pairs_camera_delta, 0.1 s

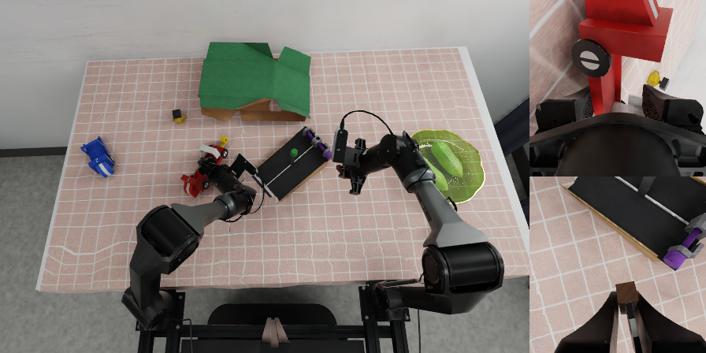R 214 -10 860, -26 22 94, 18 -95 27, 11. L -170 -31 958, -52 -38 76, -54 -54 -64, 49. Camera 915, -2 -37 -93

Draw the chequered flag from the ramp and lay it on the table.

R: position x=+33 y=+24 z=+12 rotation rx=-1.4 ry=+10.0 rz=-7.2 grip=-11 | L: position x=+12 y=+6 z=-4 rotation rx=-0.5 ry=+0.0 rz=-0.1 grip=+1
